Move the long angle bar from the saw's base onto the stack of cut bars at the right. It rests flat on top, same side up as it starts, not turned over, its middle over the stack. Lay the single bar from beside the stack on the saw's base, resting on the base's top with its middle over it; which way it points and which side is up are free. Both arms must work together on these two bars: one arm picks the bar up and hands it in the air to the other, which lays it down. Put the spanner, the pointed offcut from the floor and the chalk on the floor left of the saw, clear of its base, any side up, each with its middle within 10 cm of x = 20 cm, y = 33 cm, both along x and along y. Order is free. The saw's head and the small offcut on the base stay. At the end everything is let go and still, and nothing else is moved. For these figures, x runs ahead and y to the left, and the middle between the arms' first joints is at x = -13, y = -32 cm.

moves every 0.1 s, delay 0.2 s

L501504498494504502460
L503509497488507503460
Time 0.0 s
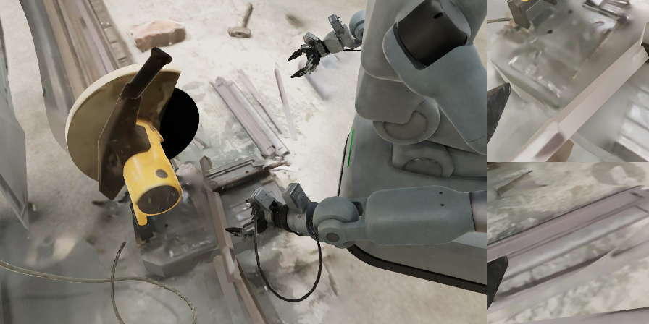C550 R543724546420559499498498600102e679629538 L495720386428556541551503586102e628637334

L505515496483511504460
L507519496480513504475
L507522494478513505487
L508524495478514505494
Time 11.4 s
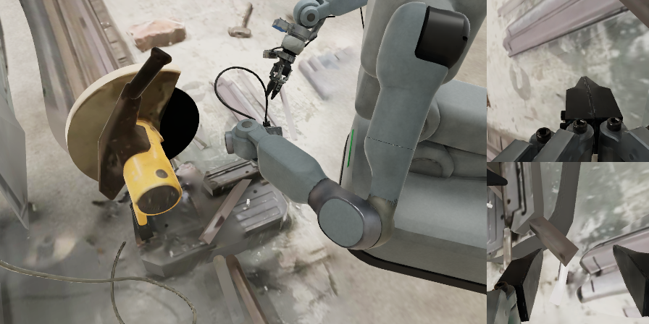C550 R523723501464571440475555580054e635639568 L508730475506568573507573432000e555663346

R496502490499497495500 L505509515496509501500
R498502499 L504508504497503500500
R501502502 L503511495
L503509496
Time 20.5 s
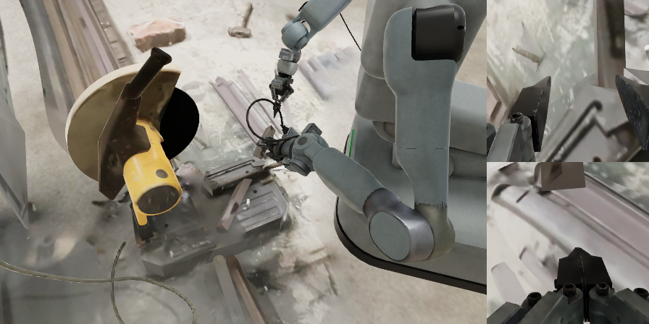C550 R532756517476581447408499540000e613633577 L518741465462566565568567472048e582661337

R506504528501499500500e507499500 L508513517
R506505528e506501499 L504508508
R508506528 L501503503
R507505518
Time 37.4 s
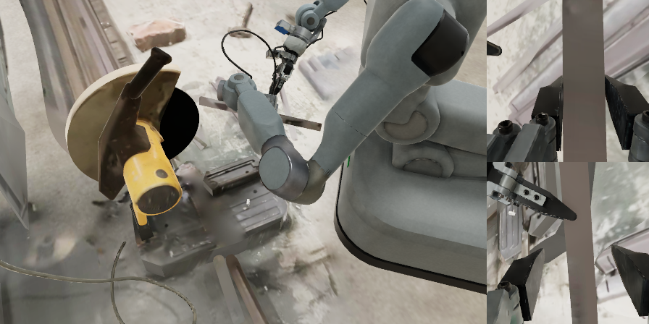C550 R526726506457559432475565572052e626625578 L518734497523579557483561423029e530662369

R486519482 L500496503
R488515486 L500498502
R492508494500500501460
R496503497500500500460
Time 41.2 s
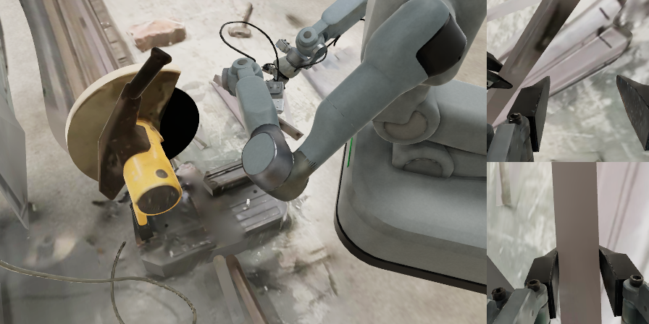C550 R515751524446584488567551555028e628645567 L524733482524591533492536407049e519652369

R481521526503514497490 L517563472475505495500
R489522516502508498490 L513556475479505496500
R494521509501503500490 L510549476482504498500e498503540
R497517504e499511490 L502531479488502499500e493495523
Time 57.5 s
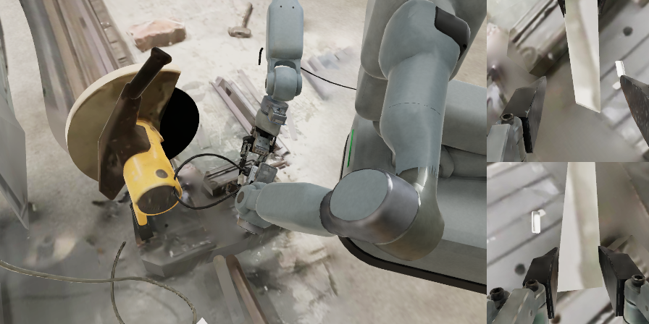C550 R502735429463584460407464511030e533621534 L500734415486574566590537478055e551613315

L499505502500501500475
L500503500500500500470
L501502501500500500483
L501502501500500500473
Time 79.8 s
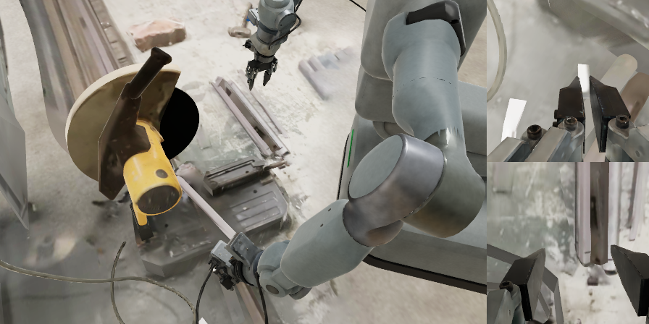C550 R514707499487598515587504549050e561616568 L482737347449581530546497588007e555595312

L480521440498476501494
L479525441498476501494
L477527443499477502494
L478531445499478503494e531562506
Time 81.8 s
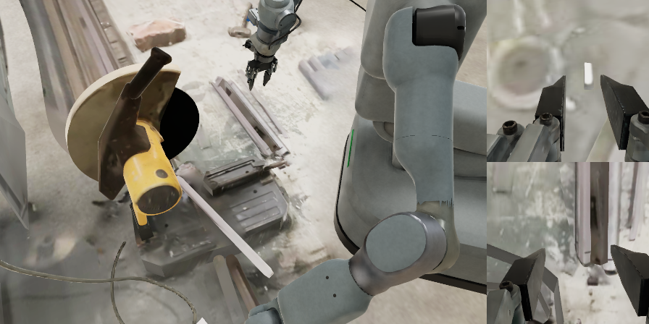C550 R514707499487598515587504549050e561616568 L469765296441579483473500596026e570635318

L512464509
L508480506
L504495505
L503501502
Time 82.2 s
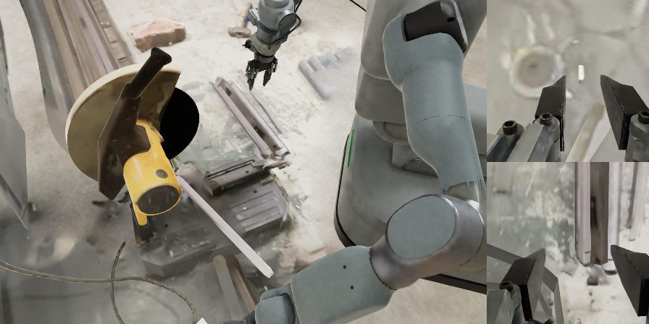C550 R514707499487598515587504549050e561616568 L473748298440579484474500597026e571617311

hold
hold
hold
hold
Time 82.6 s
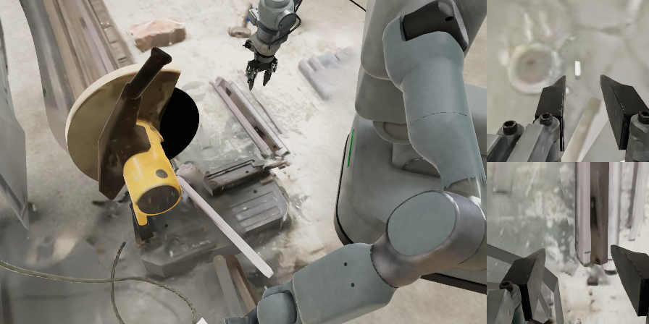C550 R514707499487598515587504549050e561616568 L475749299441579485475500597026e571615311

hold
hold
hold
hold
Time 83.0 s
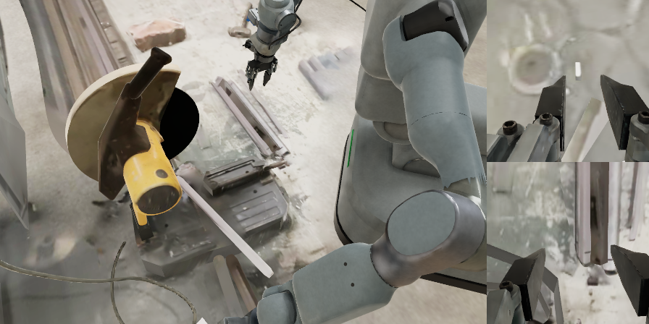C550 R514707499487598515587504549050e561616568 L474749299441579484475500597026e571614311

hold
hold
hold
hold
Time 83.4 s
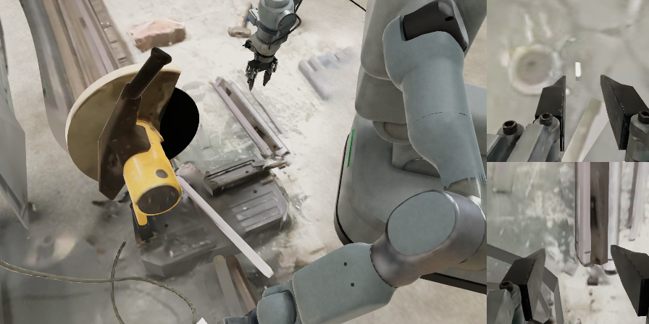C550 R514707499487598515587504549050e561616568 L474748299441579484475500597026e571614311

hold
hold
hold
hold
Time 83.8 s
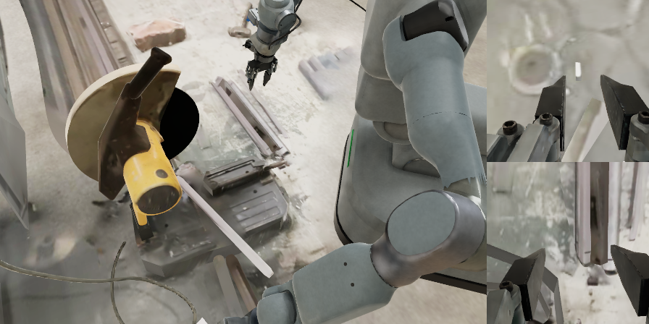C550 R514707499487598515587504549050e561616568 L474748299441579484475500597026e571614311

done
